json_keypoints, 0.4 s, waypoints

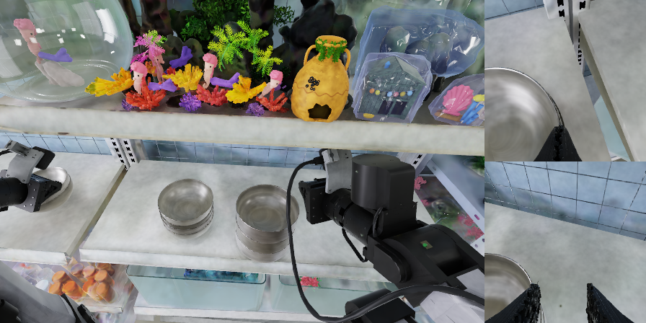R 247 -168 175, 86 21 -47, 23 -97 -2, 34. L 328 418 97, 71 -23 -67, -36 -93 -6, 2. Camera -83 -4 555, 73 -5 -68, -5 -100 2
{"right": {"points": [143.6, -193.7, 231.4, 240.4, -142.0, 175.8, 252.7, -194.5, 174.8]}, "left": {"points": [243.1, 444.9, 177.5, 324.1, 407.5, 96.4, 331.9, 428.0, 97.7]}}

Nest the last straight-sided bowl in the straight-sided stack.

{"right": {"points": [132.7, -234.7, 218.3, 229.1, -187.0, 158.7, 239.9, -239.7, 158.2]}, "left": {"points": [239.8, 440.6, 188.2, 317.0, 396.5, 106.9, 324.5, 415.0, 106.5]}}
